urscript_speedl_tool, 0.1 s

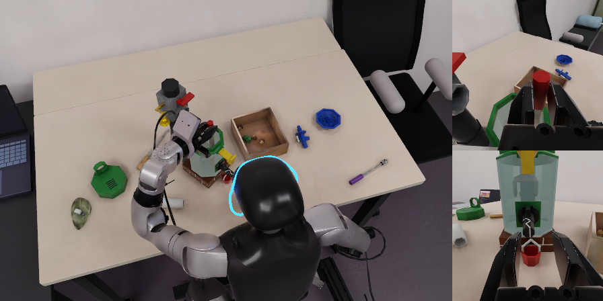R 41 995 525, -76 -13 64, 65 -1 76, 31. L -40 811 577, 61 26 75, 78 -1 -63, 15. Camera 1067, 0 85 53, 100 0 0

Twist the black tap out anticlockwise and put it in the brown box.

speedl(in_tool([0.000, 0.000, 0.000, 0.00, 0.00, 0.00]), a=5) # right
rq_move(163) # right
speedl(in_tool([0.009, 0.001, -0.002, 0.00, 0.00, 0.00]), a=5) # left
rq_move(255) # left
